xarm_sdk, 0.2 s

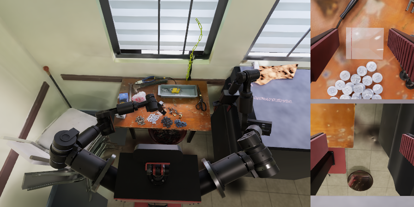R 440 -439 180, -2 0 -100, 1 -100 0, 86. L 510 -11 17, 23 -20 -95, -66 -75 0, 62. Camera -178 -2 1271, 52 3 -85, 3 -100 -1
right.set_servo_cartesian([439.6, -438.8, 180.0, 179.9, 1.1, 0.5])
right.set_gripper_position(850)
left.set_servo_cartesian([510.4, -10.7, 16.7, -180.0, -18.0, -41.0])
left.set_gripper_position(619)

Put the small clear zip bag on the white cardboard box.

left.set_servo_cartesian([510.4, -10.3, 14.5, -179.9, -17.9, -41.1])
left.set_gripper_position(541)
